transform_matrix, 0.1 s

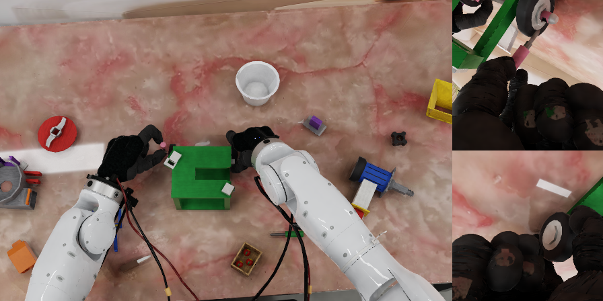R 497 -89 20, -11 51 -85, -97 11 20, 48, tips 1 -116 203, 0 -180 202, 8 -122 129, 21 -120 123, 32 -118 111. L 514 76 98, 19 -95 -24, 98 18 4, 8, tips 0 131 184, -4 156 186, -1 122 126, 9 123 120, 18 125 100. Camera 79 -20 1214, 34 -3 -94, -9 -100 0
right matrix: -0.198 -0.973 -0.115 0.497 -0.852 0.113 0.512 -0.089 -0.485 0.199 -0.851 0.020; gripper: 0.048; thumb: 0.001 -0.116 0.203; index: 0.000 -0.180 0.202; middle: 0.008 -0.122 0.129; ring: 0.021 -0.120 0.123; little: 0.032 -0.118 0.111
left matrix: -0.002 0.982 0.190 0.514 0.244 0.184 -0.952 0.076 -0.970 0.044 -0.240 0.098; gripper: 0.008; thumb: 0.000 0.131 0.184; index: -0.004 0.156 0.186; middle: -0.001 0.122 0.126; ring: 0.009 0.123 0.120; little: 0.018 0.125 0.100

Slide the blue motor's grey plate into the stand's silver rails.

right matrix: -0.197 -0.974 -0.115 0.497 -0.851 0.112 0.513 -0.089 -0.487 0.199 -0.851 0.020; gripper: 0.039; index: 0.000 -0.181 0.202
left matrix: -0.003 0.982 0.189 0.514 0.245 0.184 -0.952 0.076 -0.969 0.044 -0.241 0.097; gripper: 0.000
